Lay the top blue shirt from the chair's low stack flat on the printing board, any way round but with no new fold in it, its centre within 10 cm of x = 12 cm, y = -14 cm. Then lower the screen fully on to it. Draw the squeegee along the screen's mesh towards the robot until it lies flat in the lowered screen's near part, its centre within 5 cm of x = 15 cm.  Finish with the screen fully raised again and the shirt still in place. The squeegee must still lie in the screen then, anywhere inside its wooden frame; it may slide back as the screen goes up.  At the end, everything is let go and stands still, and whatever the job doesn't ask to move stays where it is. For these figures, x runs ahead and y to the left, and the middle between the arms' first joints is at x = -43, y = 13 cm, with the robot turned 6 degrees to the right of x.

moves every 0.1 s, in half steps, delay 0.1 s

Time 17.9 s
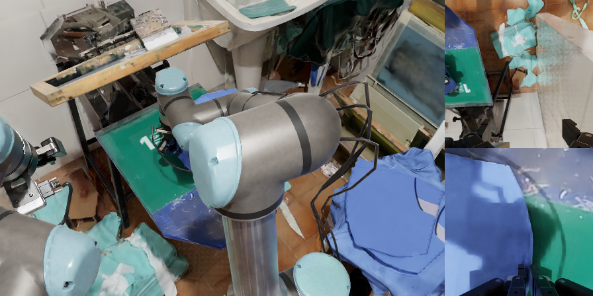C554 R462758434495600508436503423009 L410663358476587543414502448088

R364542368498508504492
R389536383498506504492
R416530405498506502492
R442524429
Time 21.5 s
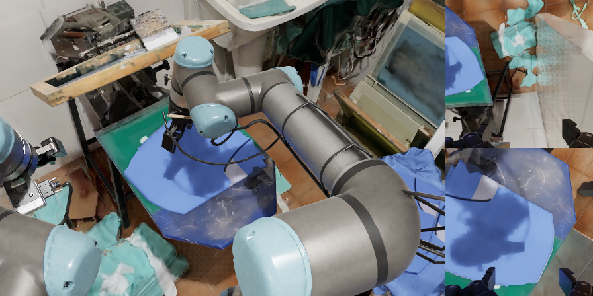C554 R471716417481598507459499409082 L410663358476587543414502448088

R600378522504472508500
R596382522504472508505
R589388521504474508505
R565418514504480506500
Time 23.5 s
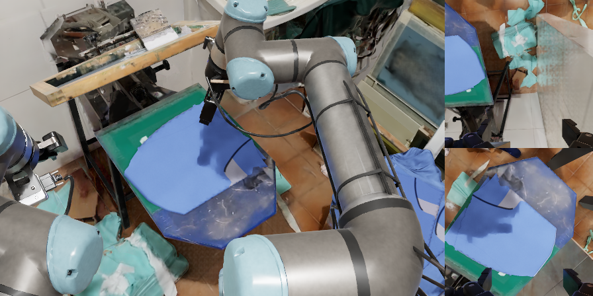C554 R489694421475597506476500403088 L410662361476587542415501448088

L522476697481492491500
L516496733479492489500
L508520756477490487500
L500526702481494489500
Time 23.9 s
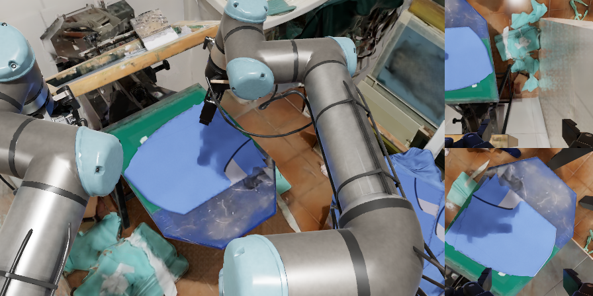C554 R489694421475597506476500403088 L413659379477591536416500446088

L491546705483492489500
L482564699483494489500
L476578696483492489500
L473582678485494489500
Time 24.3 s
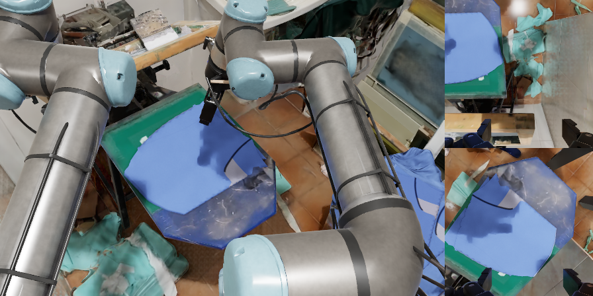C554 R489694421475597506476500403088 L413662405481594528418500443088

L476572638489494491500
L482552591494496494500
L489532555
L494516528
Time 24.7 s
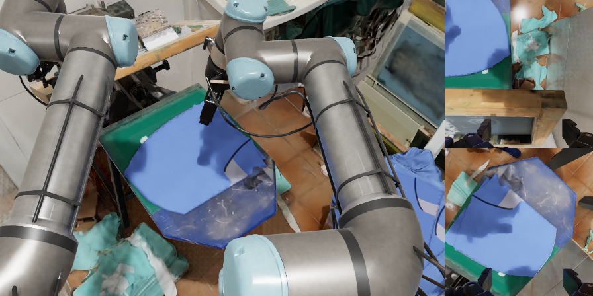C554 R489694421475597506476500403088 L410672426484596522419500441088

L497508514
L498504508
L498502504
hold
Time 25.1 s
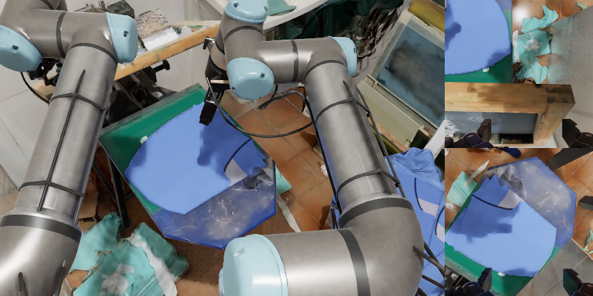C554 R489694421475597506476500403088 L409673429484596521420500440088

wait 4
L504506498
L512524495502500502500
L524550493504500506500
L535580484508500507500
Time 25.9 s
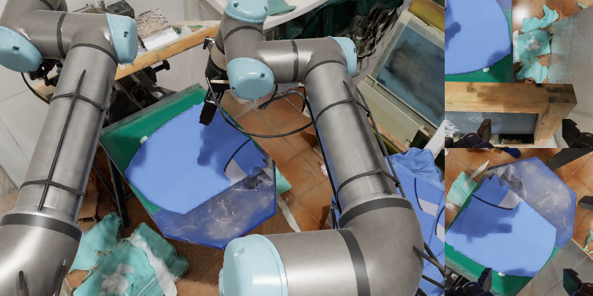C554 R489694421475597506476500403088 L410674429484596521420500441088

L544608473511500511500
L552632459515500513500
L555650443517500515500
L552658427519500515500
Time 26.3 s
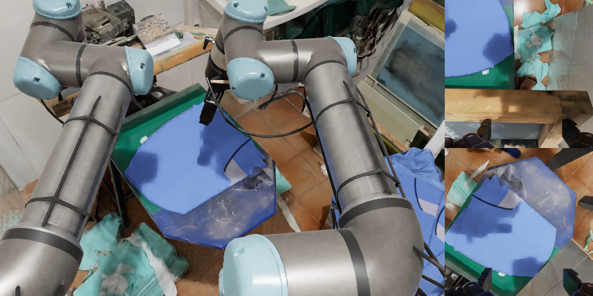C554 R489694421475597506476500403088 L414686427480595525420499441088

L545654417519500513500
L537642412519500511500
L527620418517500509500
L518590433512500507500
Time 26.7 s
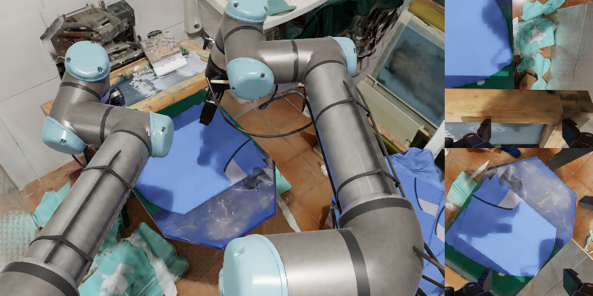C554 R489694421475597506476500403088 L420704418475591533419499441088

L511558453508500505500
L506534472
L503518484
L502508492
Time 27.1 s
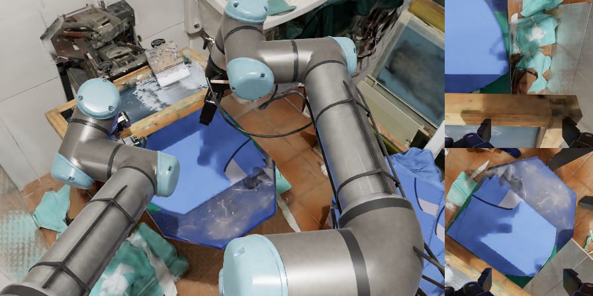C554 R489694421475597506476500403088 L422713412473589536419500441088

L500504496
hold
hold
hold
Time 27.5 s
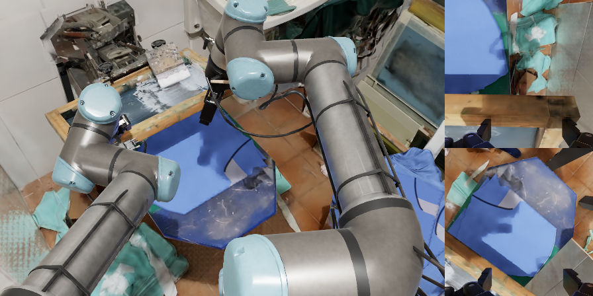C554 R489694421475597506476500403088 L422714411473589537419500441088

hold
L502506502
L506530506502500502500
L513564509506500504500
L521604511508500507500
L524636507513500511500
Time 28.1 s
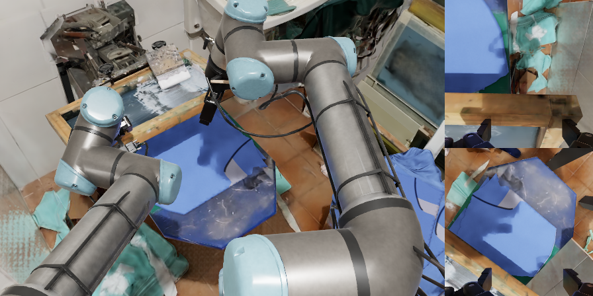C554 R489694421475597506476500403088 L422715411472589537420500441088

L526660496515500513500
L523670485517500515500
L520668469519500515500
L513654457519500513500
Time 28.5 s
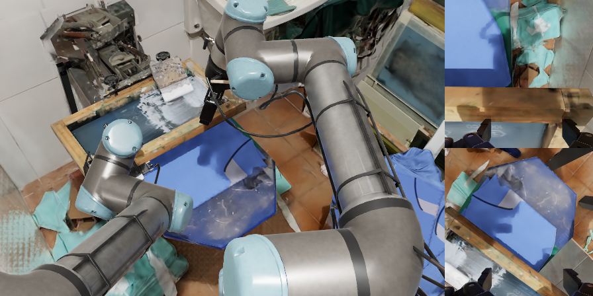C554 R489694421475597506476500403088 L425732412468585542420500441088

L507634449519500513500
L503606450515500509500
L499576458512500507500
L498548472508500505500
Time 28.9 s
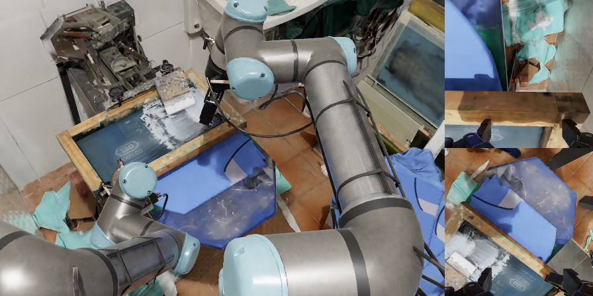C554 R489694421475597506476500403088 L427751406463579549420500441088

L499528482
L500514492
L500508496
L500504498
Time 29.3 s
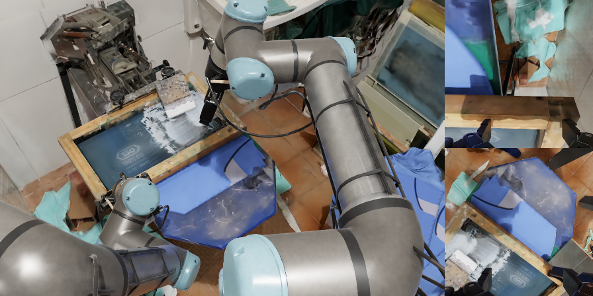C554 R489694421475597506476500403088 L427755404462577552420500441088

hold
hold
L500504500
L500506500
L500506500
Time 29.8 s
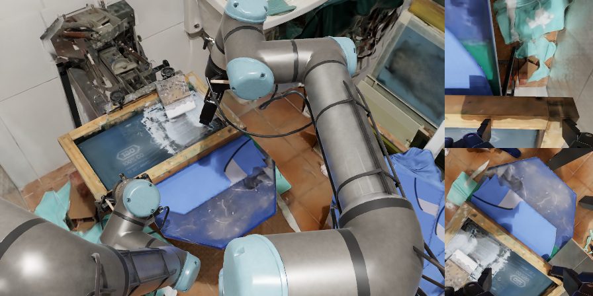C554 R489694421475597506476500403088 L427756403462577552420500441088

L500508500
L500508500
L500508500
L500508500
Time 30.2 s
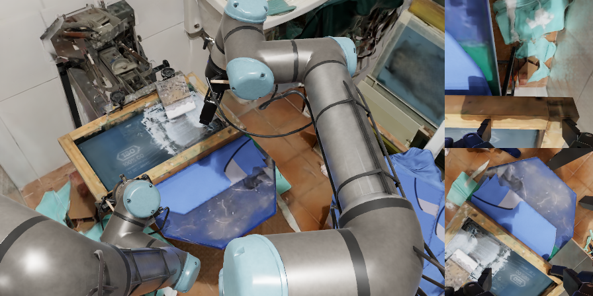C554 R489694421475597506476500403088 L427757403462577552420500441088

L500508500
L500500500
hold
hold
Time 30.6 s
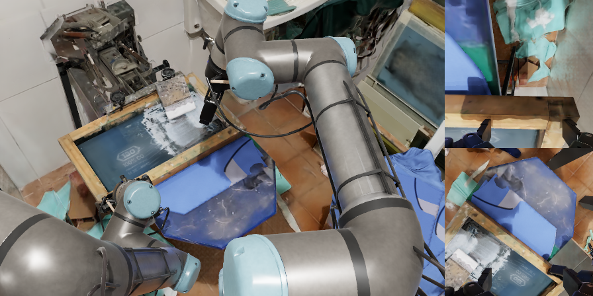C554 R489694421475597506476500403088 L427758404462577552420500440088

L500496500
L500494500
L502492502
L502492502
L502492502
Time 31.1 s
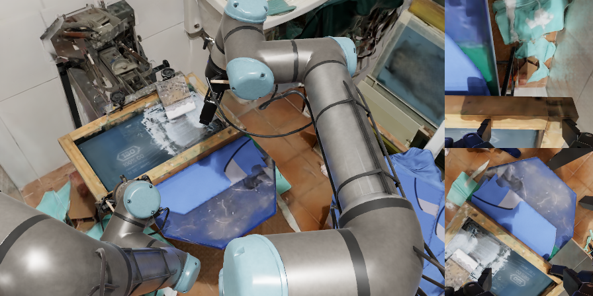C554 R489694421475597506476500403088 L427757403462577551420500441088

R500498506500498498500 L502494502
R495496522500494496500 L502494502
R489492549498486494500 L502496502
R479492579493478490500
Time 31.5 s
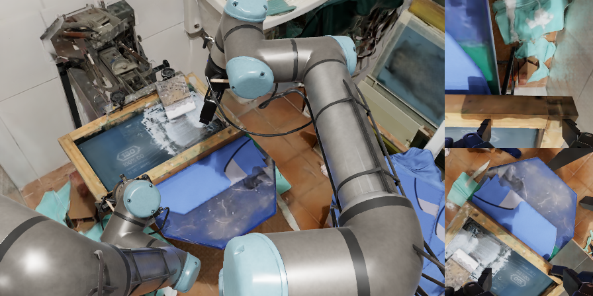C554 R489694422475597506477500403088 L427757403462577551420500441088

R469496612491470487500
R455504643489462483500
R440520668487454481500
R425542687487448479500
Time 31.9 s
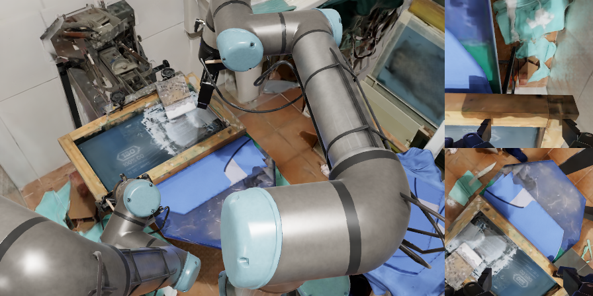C554 R486693431479598501486498401088 L427756404462577552420500441088

R410568698485442477500
R398596699483440477500
R388624693483438477500
R411604644487452483500
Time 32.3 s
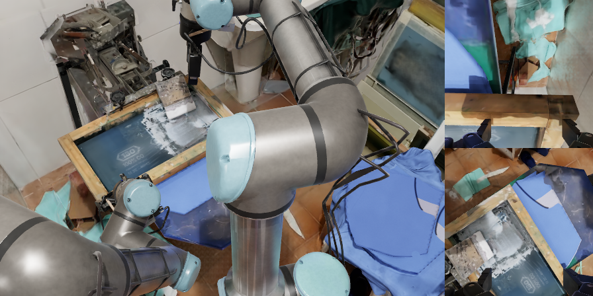C554 R476699457490599491510492401088 L427756404462577552420500441088

R406622630487452483500
R405636616485452483500
R401652610485450483500
R400662598485452483500
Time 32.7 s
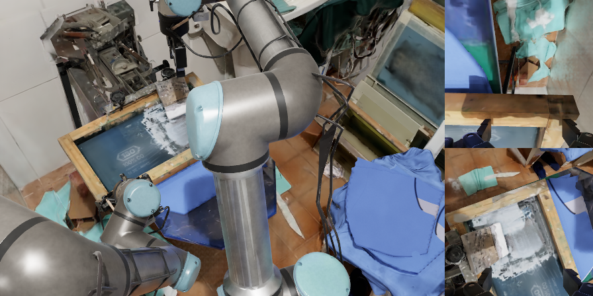C554 R464713475500599484530485406088 L427756404462577552420500441088

R409658580485456485500
R424640561487462487500
R442608540489472491500
R463572524494482494500
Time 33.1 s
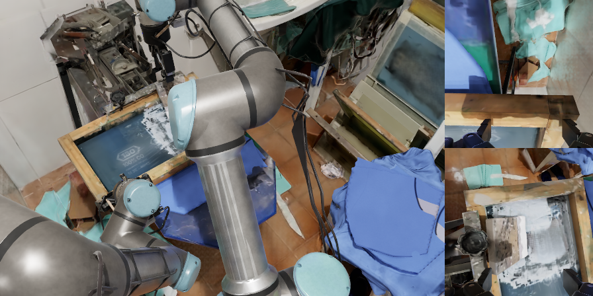C554 R453731485510597479546477414088 L427756404462577552420500441088

R479544511496490496500
R488524505498494498500
R494512502
R496508500
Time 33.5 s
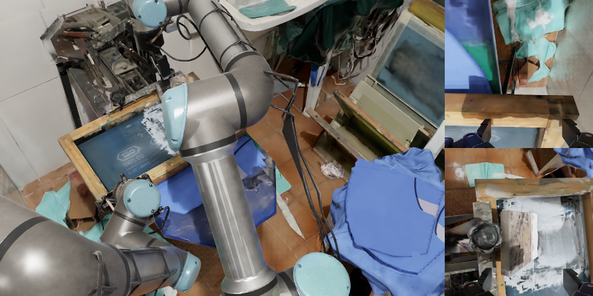C554 R450737488513597478550474417088 L427757404462577552420500441088

R498504500
hold
hold
hold
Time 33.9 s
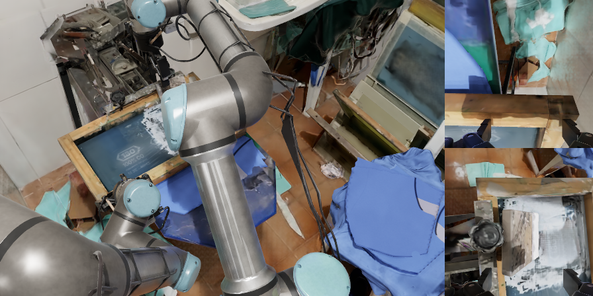C554 R450738488514597478551474418088 L427757404462577552420500441088

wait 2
R502512498 L504496492502500502500
R504522494 L507492484
R505534492 L509488475504500504500
R507540490 L512484471506500504500
R509540489 L512482467506500504500
R509542489 L512482467506500504500
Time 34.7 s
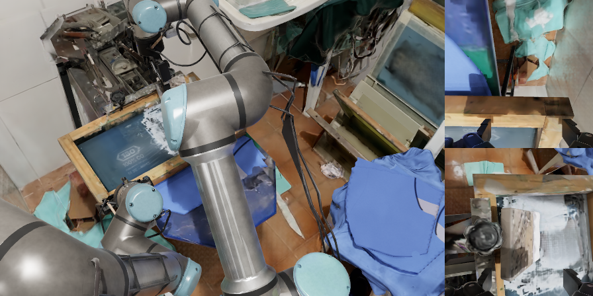C554 R450742487514596477551474418088 L428756402461576552420500441088

R509542489 L514482467506500504500
R513528487502500500460 L510494465508500505460
R513514483502500500460 L508506465508500505460
R515502481502502500460 L506516464510500505460
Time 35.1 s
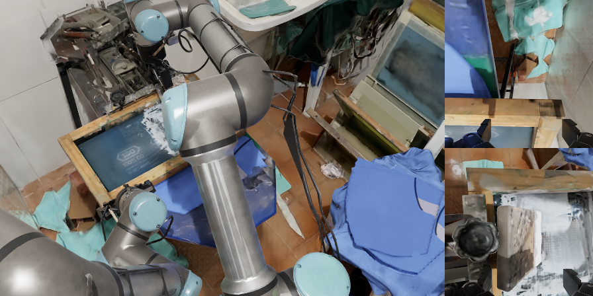C554 R451747485514596478551474418088 L429754398460574554420500441088

R517494479 L504524464510500507490
R517490477500502500465 L502528464510500507460
R517488477500500500481 L502530464510500507460
R517488477500500500489 L502530464510500507460
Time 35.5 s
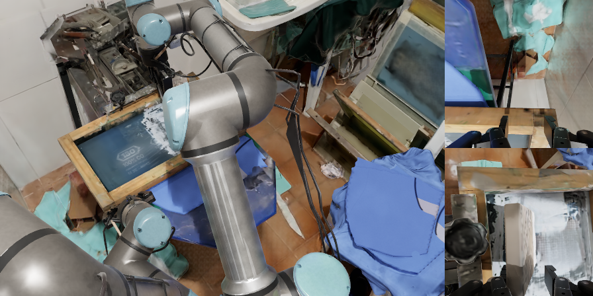C554 R453748482514597478550474418048 L430756393457570558420500441048

R517488479500500500489 L502530464510500507460
R513490483500500500463 L498534472508500505460
R509492489500500500464 L497538482508500505471
R508492494500500500464 L493542490506500504485
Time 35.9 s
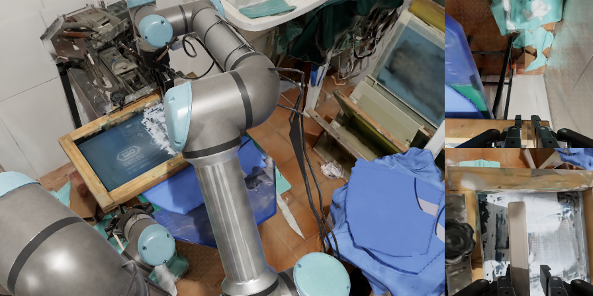C554 R454747480514596478550474418036 L430760389456566560420500441015

R504494498 L494546496506500504492
R504494500502500502480 L492548498506500504500
R504496498500500500481 L492548500506500504500
R504496498500500500481 L492548500506500504500
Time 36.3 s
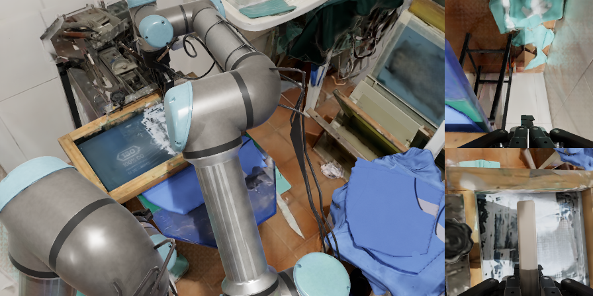C554 R454747480514596478551474418019 L429765388454564562420500441001

R504496500500502500481 L492544500504500504500
R504494498 L489536509
R506490496 L485526517
R506488496 L481518523
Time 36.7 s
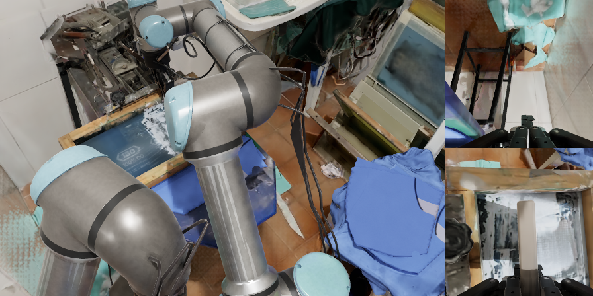C554 R454747479514597478551474418019 L428771388453562563420500441001

R506486496 L480514527
R506486496 L480512527
R506488496 L482510527
R506488496 L484508525
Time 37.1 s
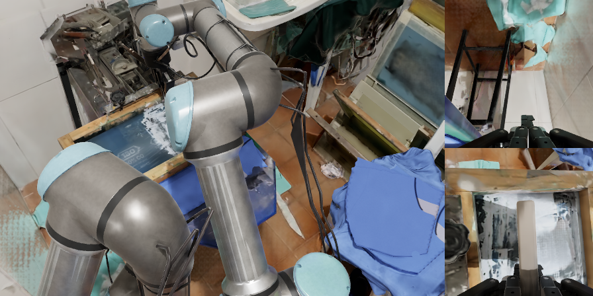C554 R455746479514596478550474418019 L426772391453561563420500441001

R506488496 L483508523
R504490498 L487506519
R506492496 L491504513
R508496494 L495502508
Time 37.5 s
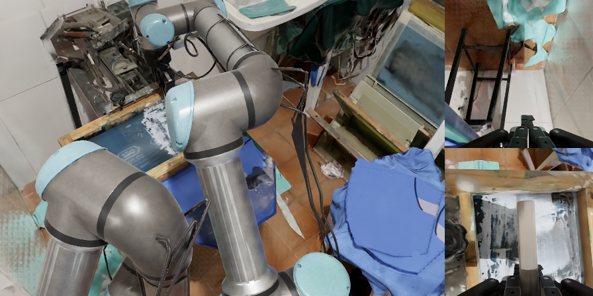C554 R455745478514596478550474418019 L424773393453561563420500441001

R509498491 L498502504
R509500489
R509500489
R507500492
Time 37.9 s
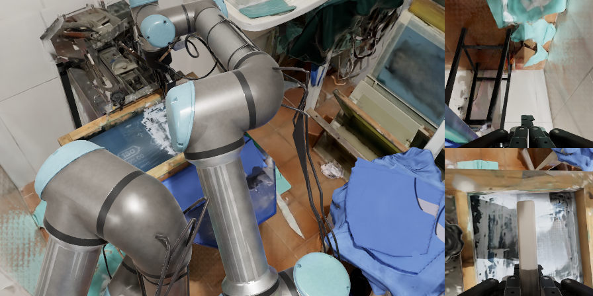C554 R456745477514596477550473418019 L423774394453561563420500441001

R507500492
R508500494
R508500494
R508500494
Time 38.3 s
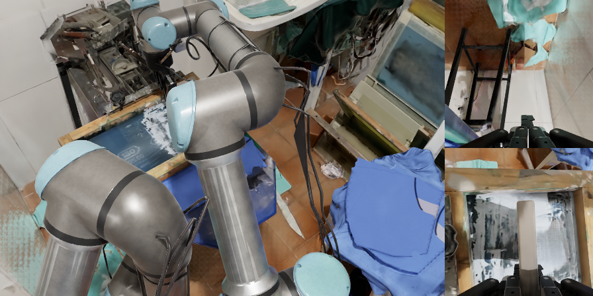C554 R457746476514596477550473418019 L424774394453561563420500441001

R506498494
R506498496
R506498496
R506498496
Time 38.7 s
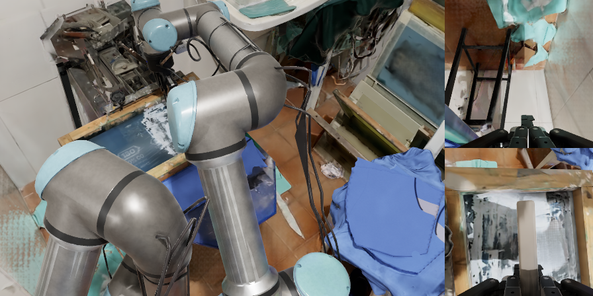C554 R457746475514596477550474418019 L424774394453562563420500441001

R506498496
R506498496
R506500496
R506500496
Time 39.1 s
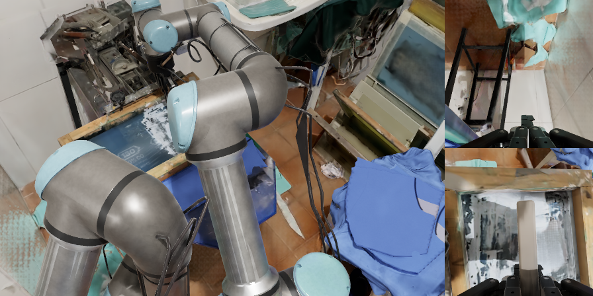C554 R458747475514596477550474418019 L424774394453562563420500441001

R506498496
R504498498
R504496498
R504496500
